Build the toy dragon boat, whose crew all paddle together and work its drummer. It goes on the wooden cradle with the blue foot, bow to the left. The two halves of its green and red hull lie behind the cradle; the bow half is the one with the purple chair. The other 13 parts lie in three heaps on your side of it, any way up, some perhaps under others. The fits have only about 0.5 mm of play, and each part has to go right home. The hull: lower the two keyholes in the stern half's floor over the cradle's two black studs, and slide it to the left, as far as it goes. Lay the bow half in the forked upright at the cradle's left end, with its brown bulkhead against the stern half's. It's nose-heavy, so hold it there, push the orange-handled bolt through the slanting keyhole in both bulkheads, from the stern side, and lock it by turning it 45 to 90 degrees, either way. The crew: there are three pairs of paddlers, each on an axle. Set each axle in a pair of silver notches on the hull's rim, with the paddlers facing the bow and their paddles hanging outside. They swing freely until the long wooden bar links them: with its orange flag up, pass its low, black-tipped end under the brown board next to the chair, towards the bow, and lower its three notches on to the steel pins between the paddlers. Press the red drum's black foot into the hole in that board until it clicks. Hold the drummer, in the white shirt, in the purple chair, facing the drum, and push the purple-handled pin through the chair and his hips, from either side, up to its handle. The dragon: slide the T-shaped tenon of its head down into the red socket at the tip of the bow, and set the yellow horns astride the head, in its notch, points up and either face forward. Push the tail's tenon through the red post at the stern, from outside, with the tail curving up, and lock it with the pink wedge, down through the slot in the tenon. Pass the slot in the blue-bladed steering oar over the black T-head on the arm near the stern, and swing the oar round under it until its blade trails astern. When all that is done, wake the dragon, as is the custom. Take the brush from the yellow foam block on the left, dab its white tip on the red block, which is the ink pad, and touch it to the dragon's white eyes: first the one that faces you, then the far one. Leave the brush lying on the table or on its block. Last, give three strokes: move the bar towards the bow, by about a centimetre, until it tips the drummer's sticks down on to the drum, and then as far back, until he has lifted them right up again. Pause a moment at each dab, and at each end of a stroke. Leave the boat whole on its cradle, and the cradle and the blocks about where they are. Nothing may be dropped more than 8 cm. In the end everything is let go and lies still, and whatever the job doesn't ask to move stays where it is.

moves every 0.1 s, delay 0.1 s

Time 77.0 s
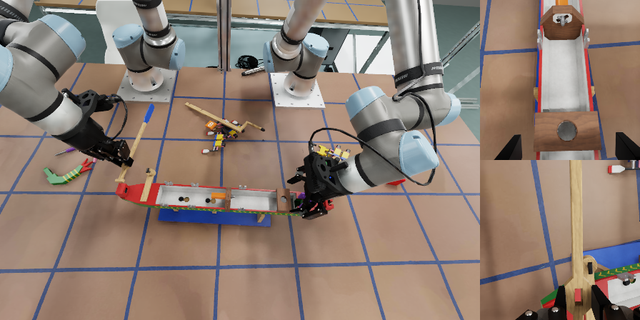C560 R430630318531595498595469493026 L542642299450587502504500600085

R518490502499496499490
R509495502
R505497501
R502498501
hold
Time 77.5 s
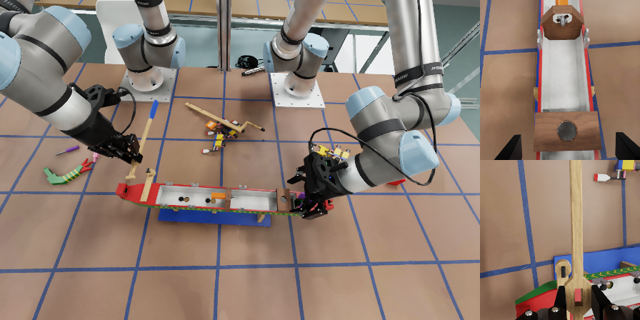C560 R435627319532595499595468497026 L542642299450587502504500600085

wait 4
R500507500
R500512500
R500517500
R500516500
R500517500
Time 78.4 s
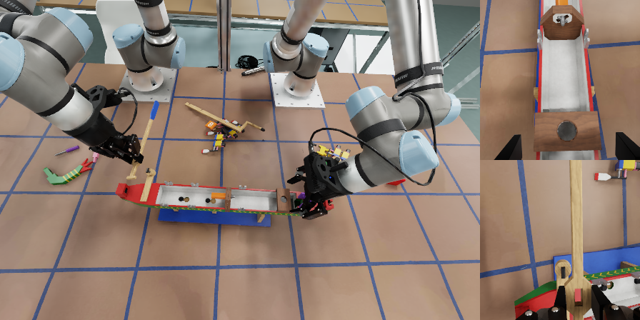C560 R435629319532595498595468497026 L542642299450587502504500600085

R500516500
R500517500501500499490
R500516500
R500515500
R500514500
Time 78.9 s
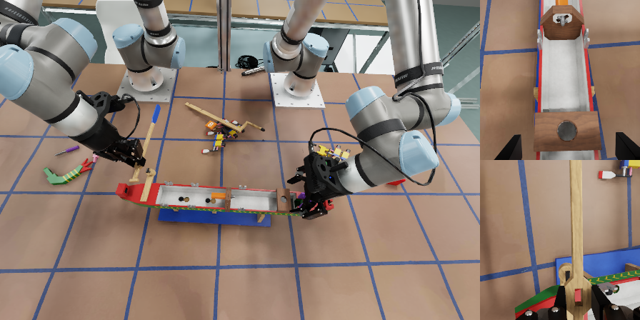C560 R435633319532595499595468496026 L542642299450587502504500600085

R500513500
R501512500
R501511500
R501511500
R501510500
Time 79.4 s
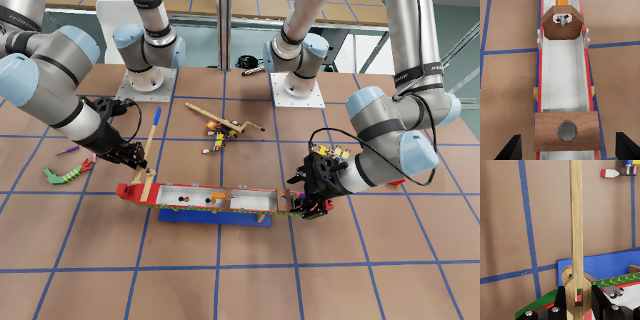C560 R435636319533595499594467496026 L542642299450587502504500600085

R501509500
R501508501
R501508501
R501507501
R502507500
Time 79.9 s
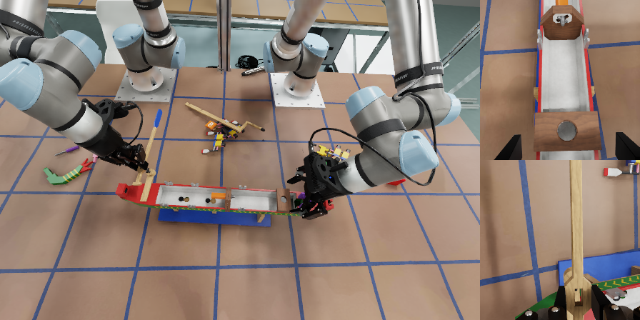C560 R435638319533595499594467496026 L542642299450587502504500600085

R502507500
R502506500
R502506500
R502506501
R502506501
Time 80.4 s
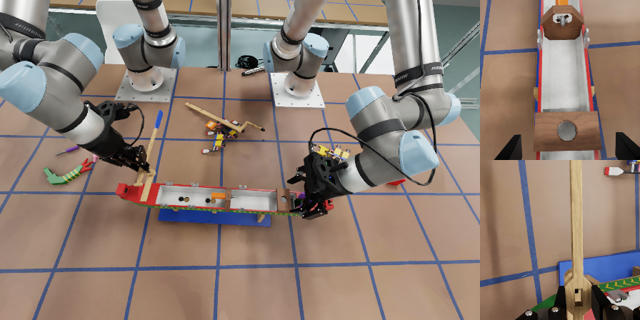C560 R435640319533595499594467496026 L542642299450587502504500600085

R502506501
R502506500
R502506500
R502506500
R502505500
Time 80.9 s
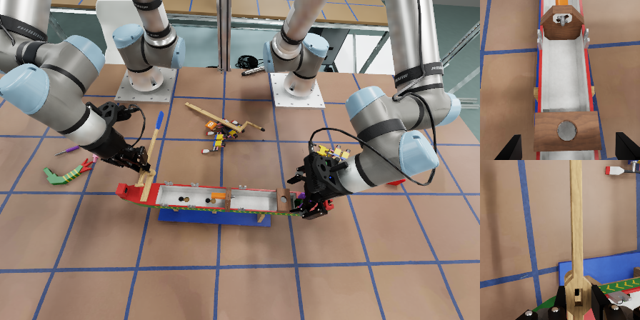C560 R436641319533595499594467496026 L542642299450587502504500600085

R501504501
R501503501
R501502501
R501502500
hold
hold
